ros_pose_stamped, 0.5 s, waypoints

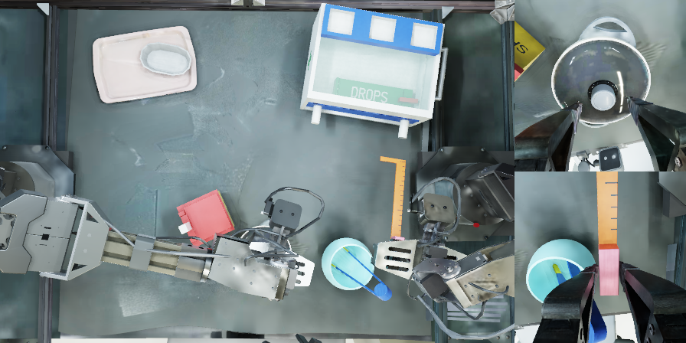R -109 -287 129, 9 -1 -100, -16 -99 0, 18. L -128 -37 91, 0 1 -100, -26 -97 -1, 45. Camera 1 -1 861, 6 -3 -100, 0 -100 3
right_pose: {position: {x: -0.1087, y: -0.2873, z: 0.1289}, orientation: {x: 0.996, y: -0.079, z: 0.043, w: 0.002}}
right_gripper: {position: 0.0180}
left_pose: {position: {x: -0.1282, y: -0.0366, z: 0.0909}, orientation: {x: -0.992, y: 0.129, z: 0.002, w: 0.006}}
left_gripper: {position: 0.0447}

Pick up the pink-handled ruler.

right_pose: {position: {x: -0.1087, y: -0.2872, z: 0.1290}, orientation: {x: 0.996, y: -0.079, z: 0.043, w: 0.002}}
right_gripper: {position: 0.0000}
left_pose: {position: {x: -0.1118, y: -0.0258, z: 0.1239}, orientation: {x: -0.985, y: 0.172, z: 0.011, w: -0.010}}
left_gripper: {position: 0.0454}
